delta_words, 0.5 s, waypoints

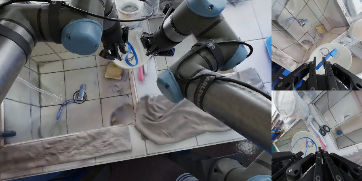R 52 623 294, -33 94 5, 88 33 -34, 3. L -53 617 283, 18 98 -13, 53 1 85, 27. Camera 1048, 0 97 23, 100 0 0

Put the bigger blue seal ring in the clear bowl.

R right 0 close 3 L left 15 up 36 away 11 tipaway 0 close 1
